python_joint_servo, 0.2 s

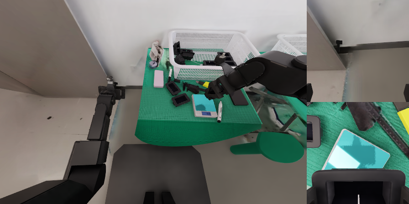R joints -73 62 92 -127 -80 -40 64, 468 -243 122, 24 10 -97, 44 -90 1, 81. L joints 6 -9 1 87 -1 -1 -35, 607 276 -49, 84 10 -54, 1 -99 -17, 99. Torso joints 200. Base. Camera 218 27 460, 50 0 -87, 0 -100 0
right.servo_j([-1.271, 1.088, 1.601, -2.222, -1.389, -0.698, 1.122])
right.gripper.move(0.081)
left.servo_j([0.098, -0.149, 0.012, 1.515, -0.018, -0.018, -0.619])
left.gripper.move(0.099)
torso.move(0.200)
base.move(0.000, 0.000, 0.000)

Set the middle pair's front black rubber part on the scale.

right.servo_j([-1.232, 1.083, 1.628, -2.212, -1.374, -0.692, 1.095])
right.gripper.move(0.078)
